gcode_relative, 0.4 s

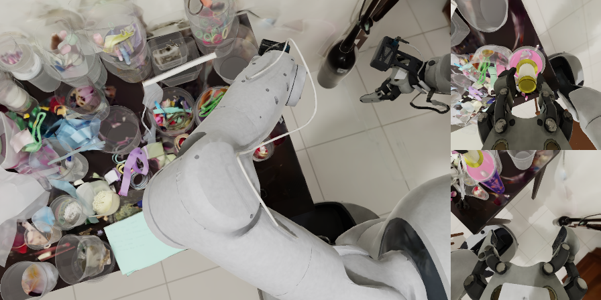R 407 -39 250, 41 49 -77, 77 -64 0, 120. L 424 221 226, 21 -11 -97, -47 -88 0, 38. Camera 149 398 1029, 21 -5 -98, -24 -97 0

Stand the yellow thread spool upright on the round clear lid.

T1 G91 G1 X0.0 Y0.0 Z0.0 A0.0 B0.0 C0.0 S120.2
T2 G91 G1 X-0.2 Y-0.5 Z-16.8 A0.0 B0.0 C0.0 S0.0
